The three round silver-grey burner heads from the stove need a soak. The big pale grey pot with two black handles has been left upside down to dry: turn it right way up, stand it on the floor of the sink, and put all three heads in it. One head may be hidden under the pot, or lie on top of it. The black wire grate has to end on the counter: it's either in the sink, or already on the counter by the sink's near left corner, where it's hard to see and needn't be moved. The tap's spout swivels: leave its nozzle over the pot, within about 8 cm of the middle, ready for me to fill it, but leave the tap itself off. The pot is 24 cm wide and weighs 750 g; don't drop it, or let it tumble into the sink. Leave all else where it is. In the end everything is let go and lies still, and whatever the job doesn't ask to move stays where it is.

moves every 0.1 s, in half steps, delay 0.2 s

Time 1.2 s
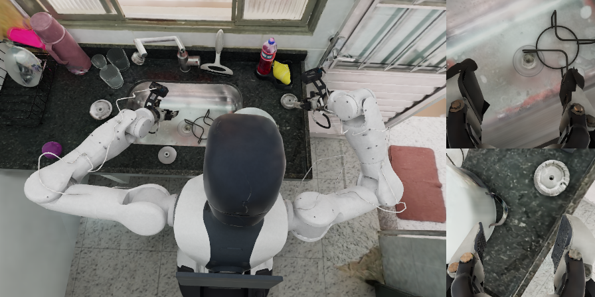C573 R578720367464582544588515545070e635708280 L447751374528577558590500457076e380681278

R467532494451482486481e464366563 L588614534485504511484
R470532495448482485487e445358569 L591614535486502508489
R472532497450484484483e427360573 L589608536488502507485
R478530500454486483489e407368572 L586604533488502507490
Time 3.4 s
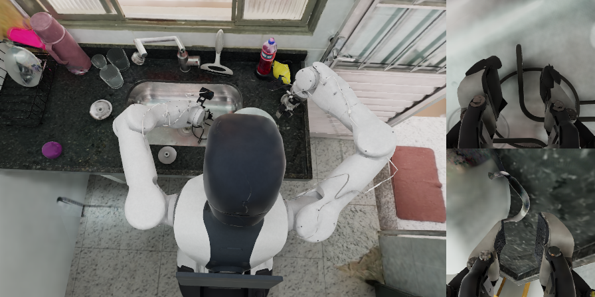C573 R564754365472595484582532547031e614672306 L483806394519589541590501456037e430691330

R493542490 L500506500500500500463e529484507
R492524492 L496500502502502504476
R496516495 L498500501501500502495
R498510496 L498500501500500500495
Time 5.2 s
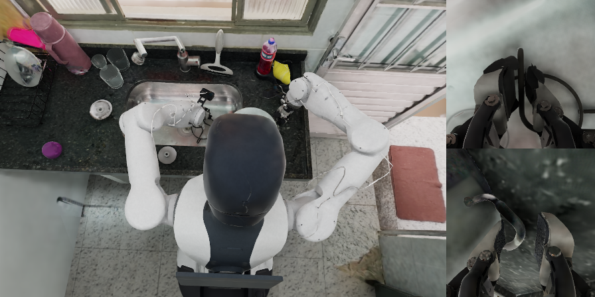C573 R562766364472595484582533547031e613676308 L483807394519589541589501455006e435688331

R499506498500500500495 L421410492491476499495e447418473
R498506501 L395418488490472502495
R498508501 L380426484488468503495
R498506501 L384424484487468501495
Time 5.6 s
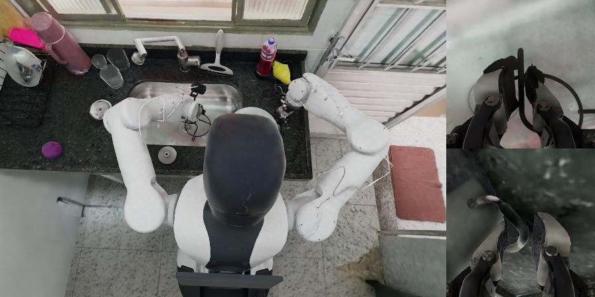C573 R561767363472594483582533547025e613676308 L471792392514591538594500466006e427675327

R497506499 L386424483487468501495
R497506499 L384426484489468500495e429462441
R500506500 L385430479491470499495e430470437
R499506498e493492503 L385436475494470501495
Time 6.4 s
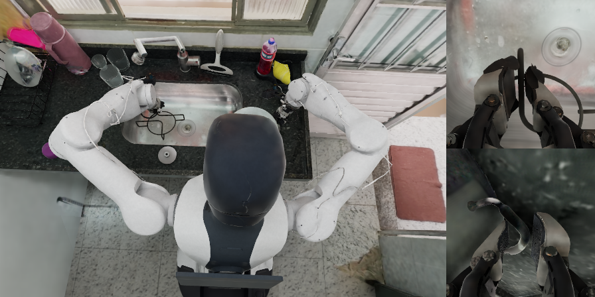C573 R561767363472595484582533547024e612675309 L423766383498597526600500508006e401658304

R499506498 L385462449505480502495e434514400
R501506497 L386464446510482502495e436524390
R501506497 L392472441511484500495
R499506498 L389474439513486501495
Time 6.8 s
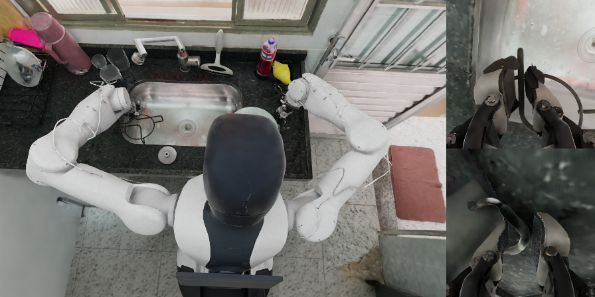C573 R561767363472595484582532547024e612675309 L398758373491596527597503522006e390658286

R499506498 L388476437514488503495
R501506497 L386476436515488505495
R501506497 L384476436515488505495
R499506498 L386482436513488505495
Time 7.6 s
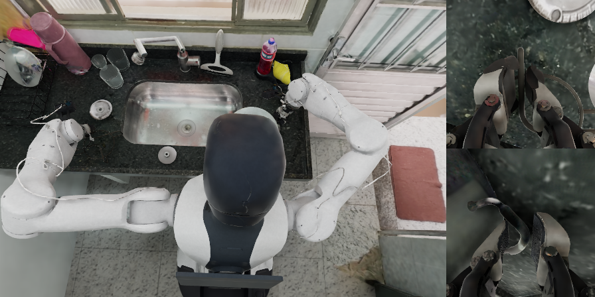C573 R561767363472595484582533547024e612675309 L356753350482589541593502538006e386653258

R499506498 L503538501
R501506497 L500526500
R501506497 L498510501
R499506498 L500504500
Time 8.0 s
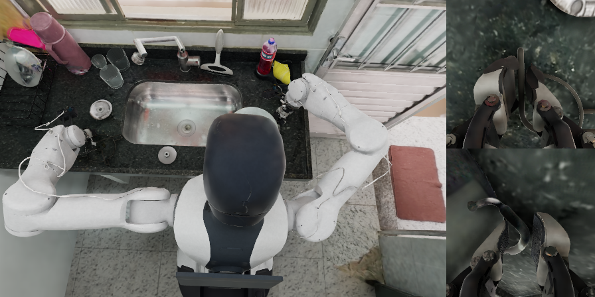C573 R561767363472595484582533547024e612675309 L355760348482589541592501538006e385656259

R499506498
R501506497
R501506497
R499506498
R499506498
R501506497
R501506497500500500477 L500504500
R501506497500500500477 L500506500
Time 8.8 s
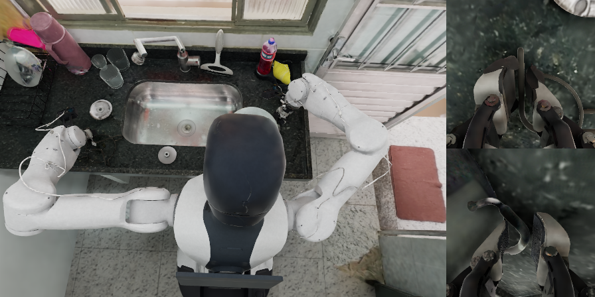C573 R561767363472595484582533547024e612675309 L355761348481589541592501539006e384657259

R501504497500500500480 L502504499500500500529
R501504497500500500480 L502502499498500501529
R501504497498500501480 L501502497498500501522
L502500499500500500506
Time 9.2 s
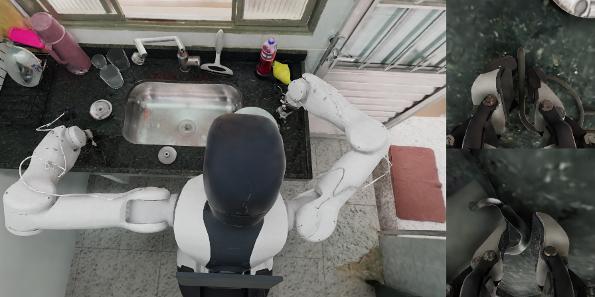C573 R561767364472595484582532547022e612675309 L354761349481589541592502539020e384657260

R501502497
hold
hold
hold
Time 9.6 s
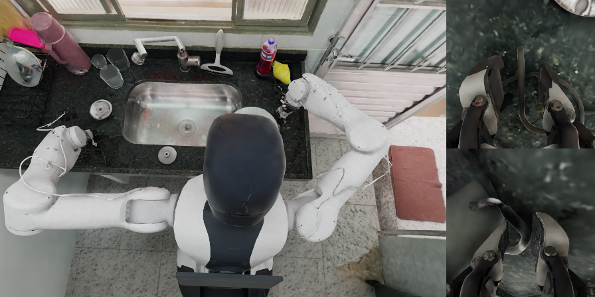C573 R561767363471594484582533547022e612675309 L355762348481589541592502539034e384657259

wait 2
R499496498501500497490 L500488500
R499490498502500495490 L500476500
R499476498505500491490 L501450502
R498462501508500488490 L502430504
R494454502510500487490 L498438505
R492452501510498487490 L500456504
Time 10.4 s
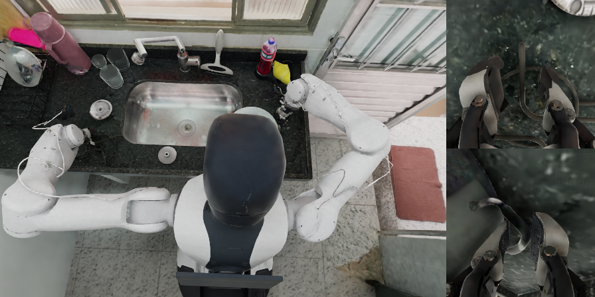C573 R561766362476596485584528547021e612673308 L355755348481590540592502539034e386654258

R492464501507498491490 L503480501
R493474503506498493490 L502492504
R495484504
R495490504
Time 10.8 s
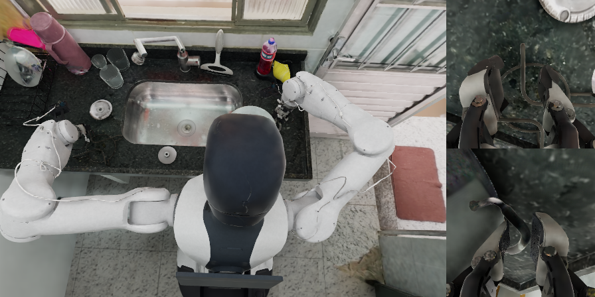C573 R561759362484598490586519548021e611668306 L354748348481589541592502539034e389650256

R497494503
R497494503
R497494503
R497494503
R497494503
R496496502
hold
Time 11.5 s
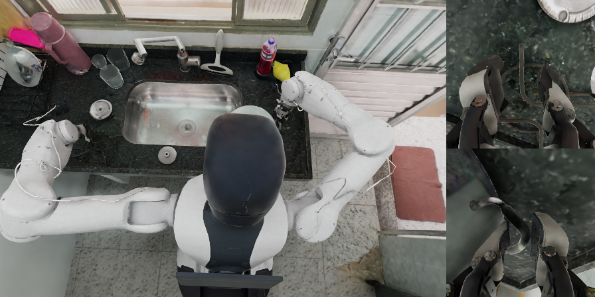C573 R561758362486599491586517548021e610667306 L355748348481589541592502539034e389650256

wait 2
R508494494502502499490
R519488490503506497490
R544474481504510490490
R563464473506512484490
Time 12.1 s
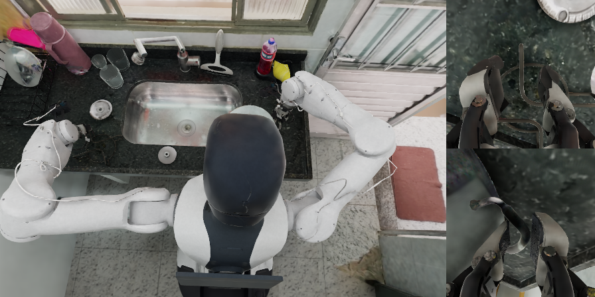C573 R561757362486599491586516548021e611665305 L355748348481589541592502539034e389650256

R570450475509510481490
R568442482510508478490
R555430507511500476490
R543424525512492473490
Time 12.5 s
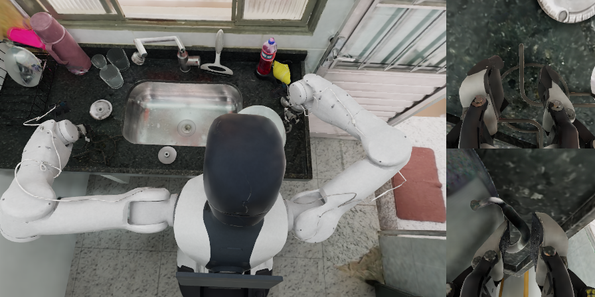C573 R573749358497600497591504542021e615660297 L355748348481589541592502539034e389650256

R522422543515484470490
R509422551515480470490e439444504
R485426556516474471490e427444507
R475428558518472471490
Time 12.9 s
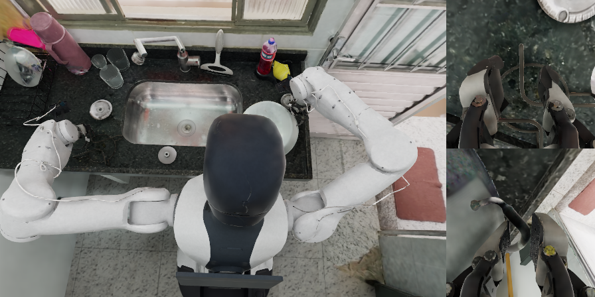C573 R580735363516598506586483548021e611652294 L355748348481589541592502539034e389650256

R463434555519468472490
R455438552519466474490
R449444543521464478490
R445446539522464480490e446464481
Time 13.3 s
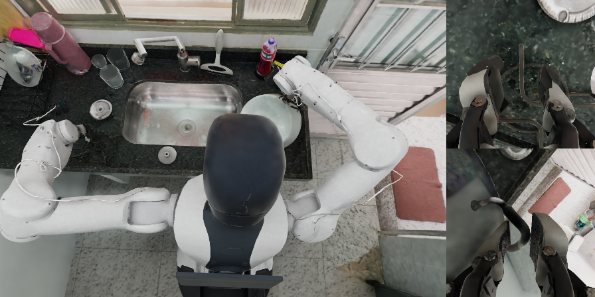C573 R574722373532592523569461561021e598643295 L355748348481589541592502539034e389650256

R445450528522464480490e452464475
R447452523524464479490
R449458513523464484490
R448464505522462484490
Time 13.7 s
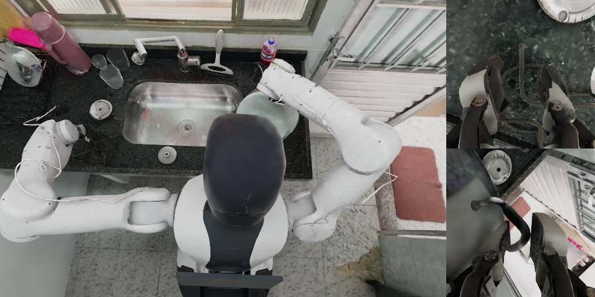C573 R562711380535582546546443568021e589637292 L355748348481589541592502539034e389650256

R452470499524462485490
R455472495525462487490
R460478489524462490490
R465484484523462492490e539502475
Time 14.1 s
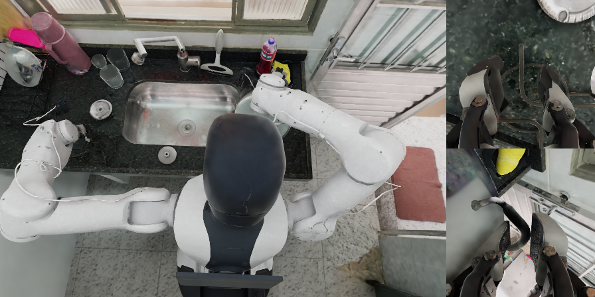C573 R551703381527568568521427565020e588633286 L355748348481589541592502539034e389650256

R500500500500500500490
R500500500500500500490
R496500506
hold
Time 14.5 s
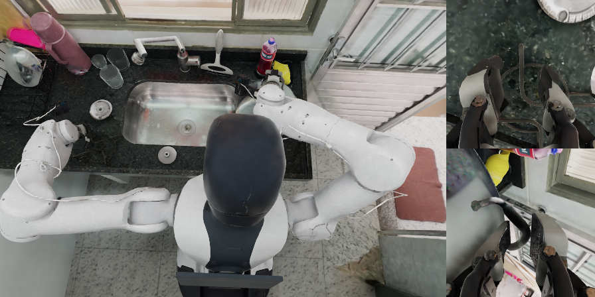C573 R547700380519561577510420560020e592633282 L355748348481589541592502539034e389650256

hold
R504502500
R500500496502500499490
R494498492504498498490
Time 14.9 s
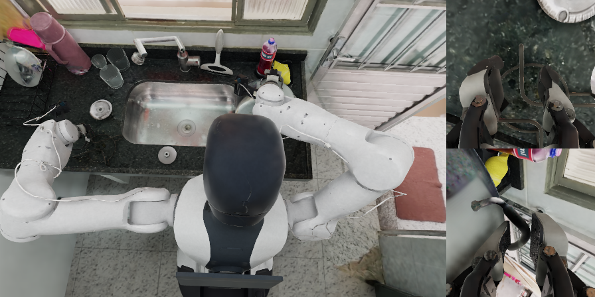C573 R546700380518560578509420559020e591633283 L355748348481589541592502539034e389650256

R485494480508496494490
R479492470511494491490
R474492463513492490490
R474494463513492490490
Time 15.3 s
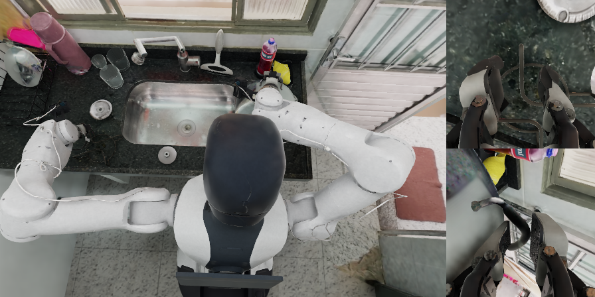C573 R544699378518556581507417556020e591632281 L355748348481589541592502539034e389650256

R475496463513492490490
R475498463513492490490
R483500470509494492490e492496497
R490504481504496494490e496500502
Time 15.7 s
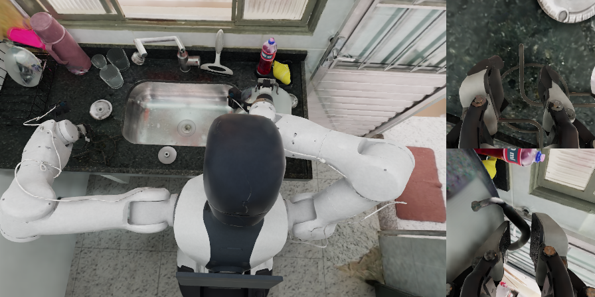C573 R539697371516546587499412547020e588629277 L355748348481589541592502539034e389650256

R496506491501500497514
R498506494500500500506
R500506496
R501504497
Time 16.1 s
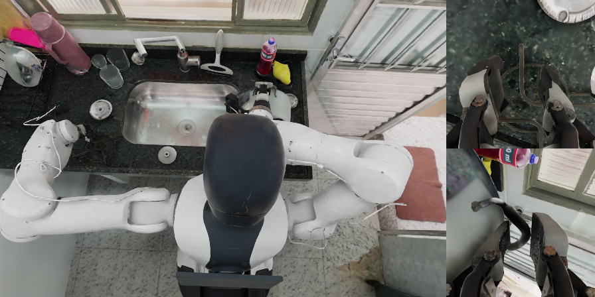C573 R537696368516542590495410543024e586629276 L355748348481589541592502539034e389650256

R501502502
R501502506
R501504508
R502504506
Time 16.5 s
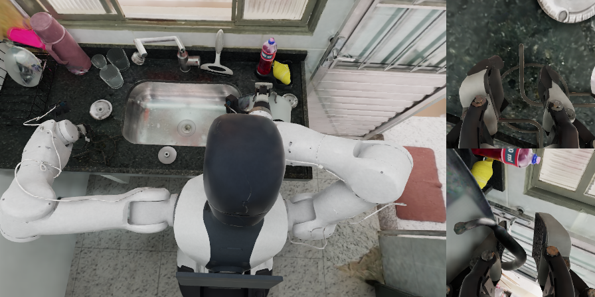C573 R538697368516542589495410543026e586629276 L355748348481589541592502539034e389650256

R501502502499500498475
R500502500497500499475
R498498501500500500485
R499496503503500501488
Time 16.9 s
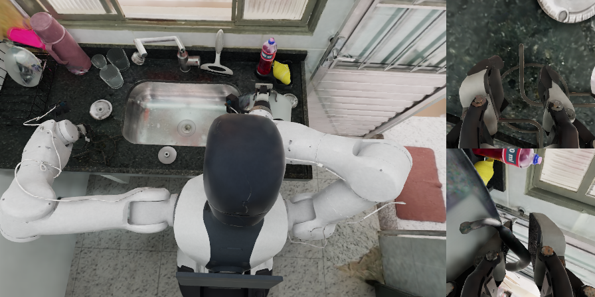C573 R538698369516543589495410544014e586629277 L355748348481589541592502539034e389650256

R499496503503500501488
R498498501500500500488
hold
hold
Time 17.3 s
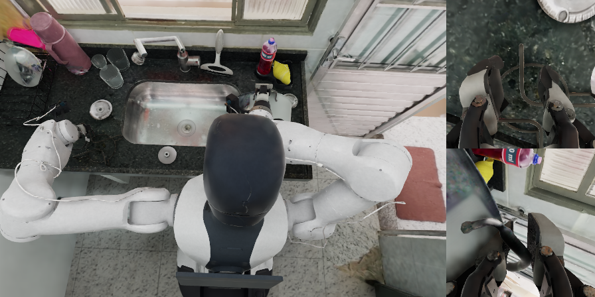C573 R538698369516542589495410544013e586629277 L355748348481589541592502539034e389650256

hold
hold
R501496502 L500500500500500500508
R500492504502498499490 L500500500500500500508
R499486513504492500490 L517498504503504497505
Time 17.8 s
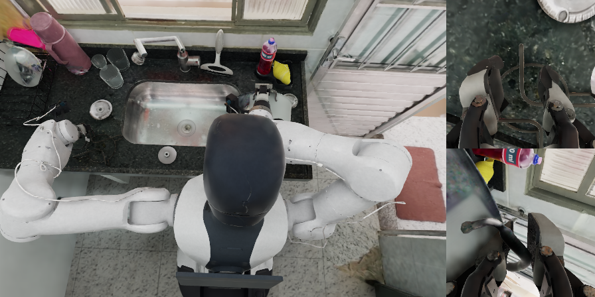C573 R538698369516543589495410544013e586629277 L355748348481589541592502539035e389650256

R500480520509488501490 L533496510505508491500
R498480527513478501490 L570490520510518483500
R493482534516468502490 L599486528514524477500
R495486528514464503490 L615484531516528471500
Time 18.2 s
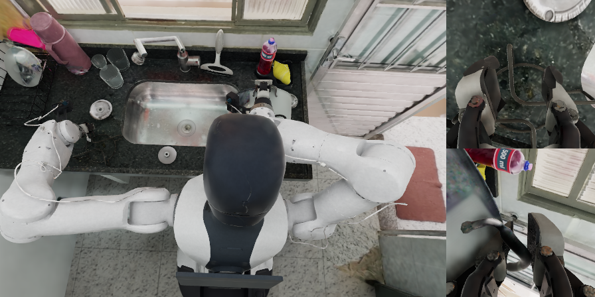C573 R537695372509538592491408539013e589630276 L360747350487589544594497534041e388650255

R493490520512462503490 L621482533518530471500
R492494512510462504490e572534495 L623482534520530470500
R492494508509462505490e575540497 L623482534520530470500
R489498505507460506490 L623482534518530471500
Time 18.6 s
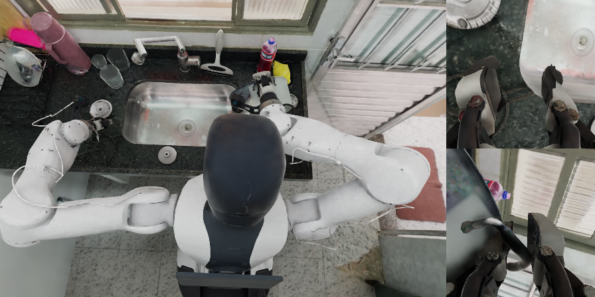C573 R533691377482528594484405525013e599633275 L383744357514583555596475513041e387653253

R488496503507460506490 L624480536518530471500
R489494500506460508490 L626480536519532468500
R489492500506460508490 L625480534519532468500
R488492497507462510490 L621480535518530471500
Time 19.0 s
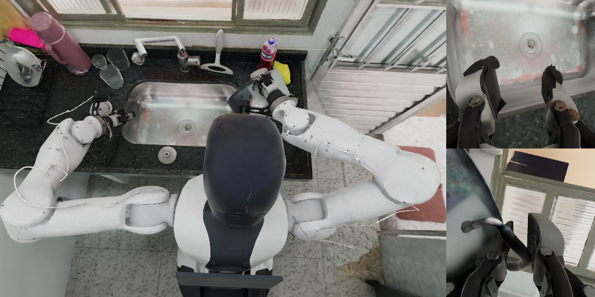C573 R529690377453522586480403514013e611641275 L408740364543569558589455488041e383661255

R486492493508462509490 L622480537518530471500
R484492487507460510490e536548519 L623480534518530471500
R483492486505460511490e532548523 L623480534519530468500
R481490480505460511490 L623478534519532468500
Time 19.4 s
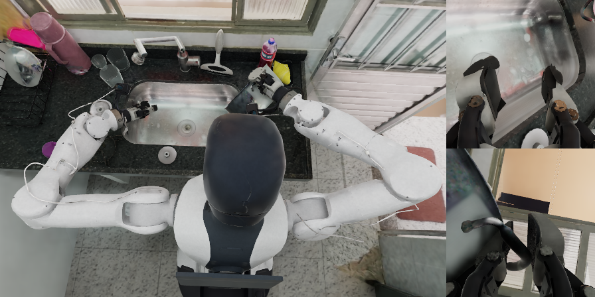C573 R525689374428515568482402504013e619648277 L434736371568550553572441463041e378678263

R476488473505460511490 L622476537519530468500
R473492468504458509490 L621470540519530468500
R472496464502458510490 L622472537519530468500
R468504461501460508490 L618474537519528468500
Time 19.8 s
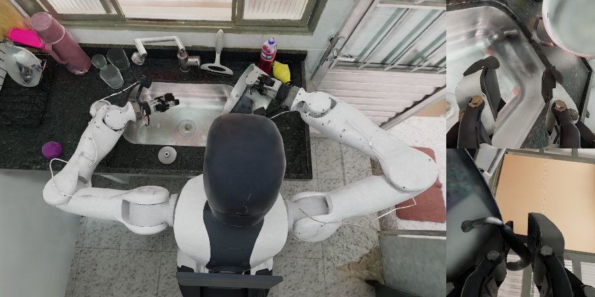C573 R521689368411509544488401496014e622655282 L459733377587528540548435441041e380705275

R465510458501462508490 L614478534518528471500
R471508469501472506490e495526535 L581484526511520480500e576566566
R481504480500482504490e499522524 L554488519507512486500e557542543
R492496491500492504490 L521490513503504492500
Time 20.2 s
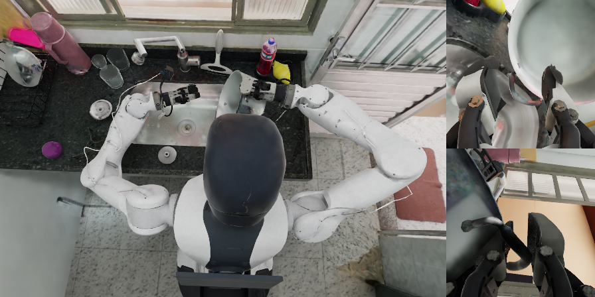C573 R515690360402505517494400493014e621659289 L481729383597505524521436426041e393725291

R497494497 L507496506
R497492499
R497492499
R497492499
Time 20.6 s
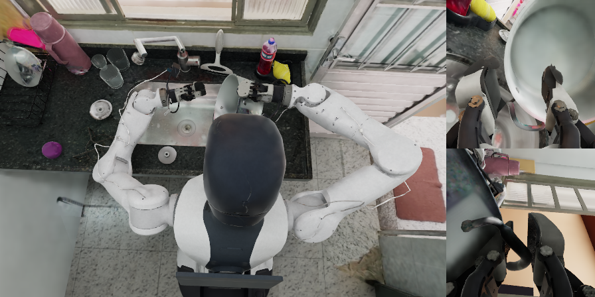C573 R514691358401504512495400493014e621661292 L486727385598499520515437424041e399730296

R499494498
hold
hold
hold
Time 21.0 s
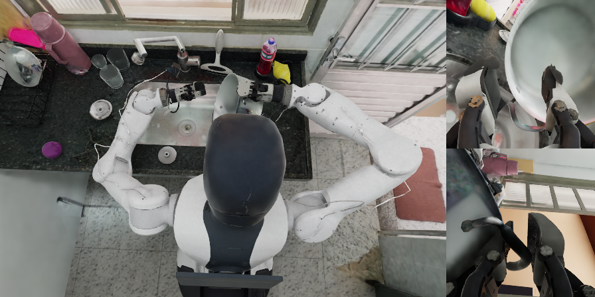C573 R514691358401503512496400493014e621661292 L486727385598500520515436424041e400730296

hold
L511506500
L522510501502502499500
L550520505501504497500
L569528510500504496500
L578530504500502496495
L574530501498502496495e555538511
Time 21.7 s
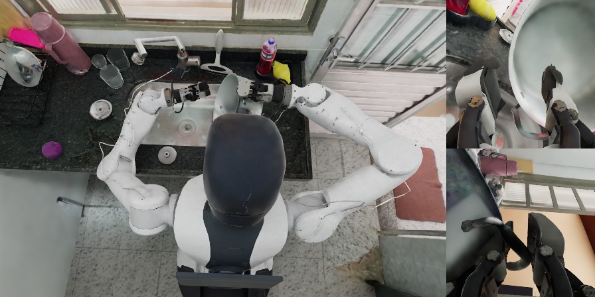C573 R514690358401503512496400493014e621661292 L492730386598499519514437424041e403732298

L560524498499502498491e546534506
L546518500499500498494
L525508502499498498494
L517506499
